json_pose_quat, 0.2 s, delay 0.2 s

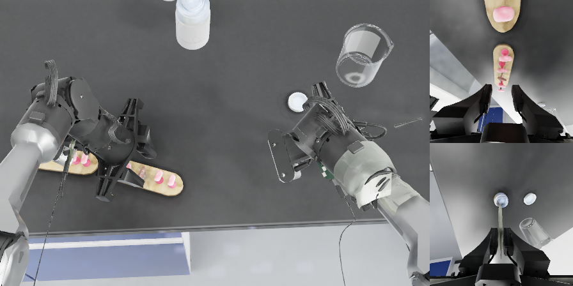R 367 -198 86, 30 -30 -91, 94 27 22, 7. L 344 111 56, -13 -39 -91, 95 -31 -1, 34. Camera 11 13 1044, 35 -2 -94, -5 -100 0
{"right": {"position": [0.367, -0.198, 0.086], "rotation": [0.216, 0.602, 0.768, -0.028], "gripper": 0.007}, "left": {"position": [0.344, 0.111, 0.056], "rotation": [0.120, 0.789, 0.577, -0.172], "gripper": 0.034}}

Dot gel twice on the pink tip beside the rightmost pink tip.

{"right": {"position": [0.370, -0.195, 0.086], "rotation": [0.217, 0.599, 0.770, -0.020], "gripper": 0.000}, "left": {"position": [0.335, 0.086, 0.044], "rotation": [0.118, 0.803, 0.559, -0.171]}}
